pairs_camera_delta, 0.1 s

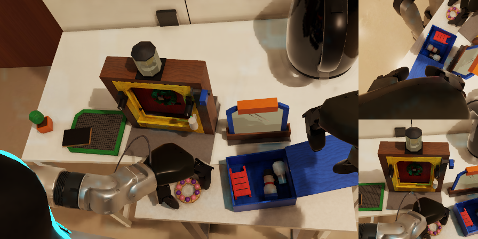R 218 53 528, -11 64 76, -48 -70 52, 30, tips -30 64 127, -27 101 122, -56 44 54. L 25 149 723, 35 69 63, 81 -56 16, 57, tips 9 50 133, 6 114 136, 43 41 59. Camera 708, -20 -47 -86

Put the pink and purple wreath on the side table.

R: position x=+0 y=+0 z=+0 grip=-1 thumb thumb_x=+0 thumb_y=+0 thumb_z=+0 index index_x=+0 index_y=-1 index_z=+0 middle middle_x=+0 middle_y=+0 middle_z=+0 | L: position x=+3 y=-1 z=-3 rotation rx=+0.6 ry=+1.0 rz=-0.1 grip=+10 index index_x=+0 index_y=+1 index_z=+0
